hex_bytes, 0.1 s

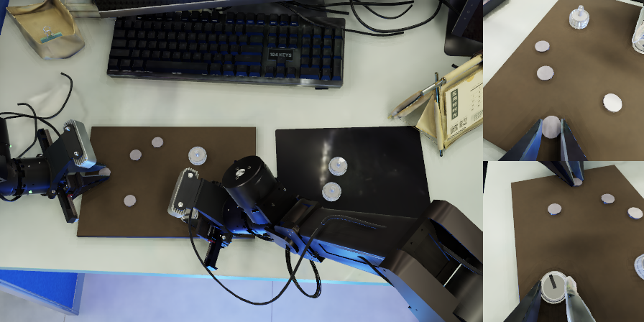R -103 834 257, -75 63 21, 28 1 96, 24. L -266 838 332, 71 63 31, 41 -2 -91, 19. Camera 861, -3 92 39, 100 3 0

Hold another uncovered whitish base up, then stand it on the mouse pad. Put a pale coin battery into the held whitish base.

85F8187A886D82B7B2D938A383179E79480B841DE8
